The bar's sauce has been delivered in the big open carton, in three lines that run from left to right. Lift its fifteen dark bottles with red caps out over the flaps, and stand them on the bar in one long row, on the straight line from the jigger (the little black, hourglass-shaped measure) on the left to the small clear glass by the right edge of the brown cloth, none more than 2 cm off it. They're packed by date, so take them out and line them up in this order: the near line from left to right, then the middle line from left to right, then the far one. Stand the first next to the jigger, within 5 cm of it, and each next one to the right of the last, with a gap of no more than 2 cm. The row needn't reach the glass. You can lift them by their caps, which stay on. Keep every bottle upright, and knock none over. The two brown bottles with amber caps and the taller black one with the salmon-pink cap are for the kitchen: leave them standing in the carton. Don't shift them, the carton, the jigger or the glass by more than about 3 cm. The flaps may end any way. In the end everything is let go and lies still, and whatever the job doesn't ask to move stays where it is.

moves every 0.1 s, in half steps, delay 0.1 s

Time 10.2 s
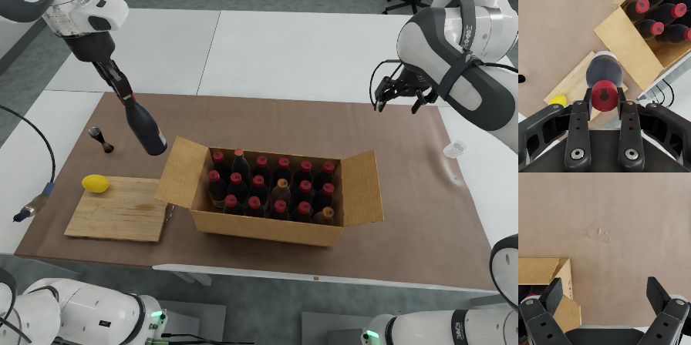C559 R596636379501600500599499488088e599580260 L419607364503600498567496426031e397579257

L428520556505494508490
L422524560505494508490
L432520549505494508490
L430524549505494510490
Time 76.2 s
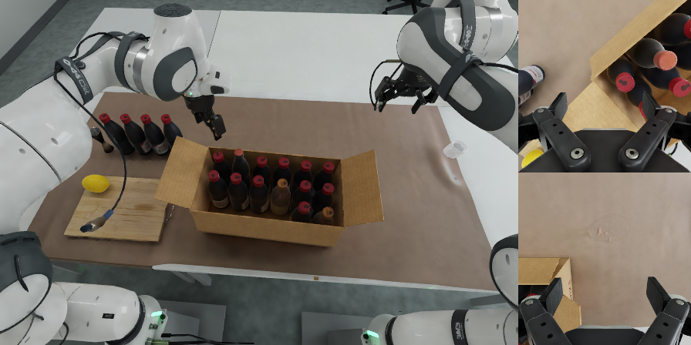C559 R596636379501600500599499488088e599580260 L463648372501600502566500425087e406580265

L562508439496498502500
L550510450496498504500
L552510448496496504500
L554508446496496504500
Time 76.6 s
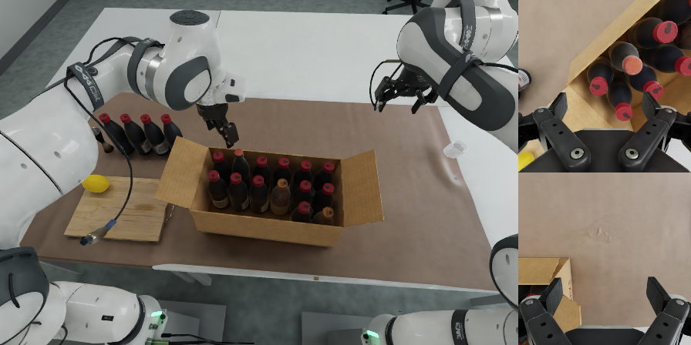C559 R596636379501600500599499488088e599580260 L473648365502600502565500424087e407580262

L562508441496496504500
L548508450496496504500
L550506448496496502500
L554506448496496502500
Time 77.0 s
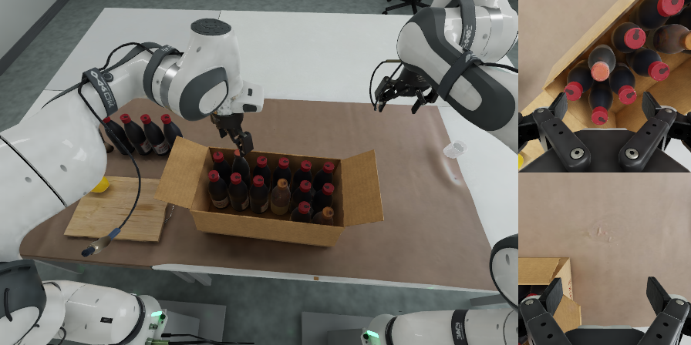C559 R596636379501600500599499488088e599580260 L482648357501600502565500424087e408580261

L562506443496496502500
L551506452496496504500
L555506452
L559506451496498504500
